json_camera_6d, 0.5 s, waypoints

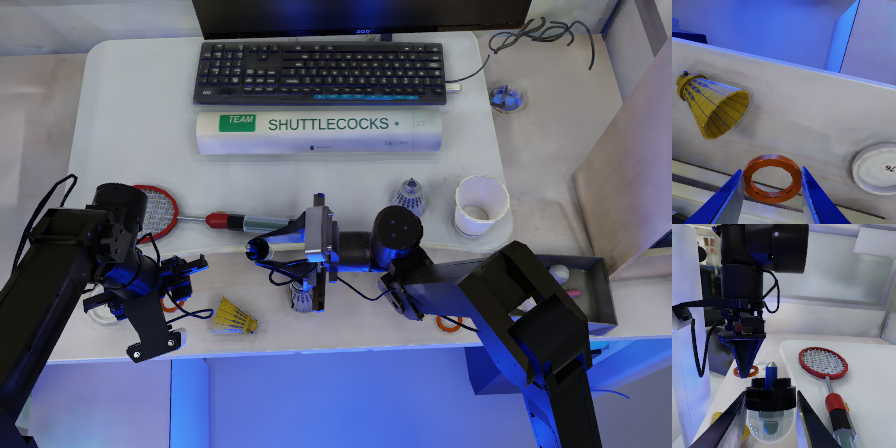R -99 37 833, -100 -1 -6, -1 -93 36, 32. L -239 108 866, 18 39 90, -94 33 4, 39. Camera 909, -1 -43 -90
{"right": {"position": [-0.099, 0.037, 0.833], "rotation": [0.058, -0.358, -0.932, -0.013, -0.934, 0.357], "gripper": 0.032}, "left": {"position": [-0.239, 0.108, 0.866], "rotation": [0.279, 0.861, -0.426, -0.944, 0.327, 0.043], "gripper": 0.039}}

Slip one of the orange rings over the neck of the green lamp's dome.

{"right": {"position": [-0.099, 0.040, 0.832], "rotation": [0.070, -0.347, -0.935, -0.029, -0.938, 0.346], "gripper": 0.000}, "left": {"position": [-0.146, 0.031, 0.787], "rotation": [0.312, 0.807, -0.501, -0.778, 0.520, 0.354], "gripper": 0.000}}
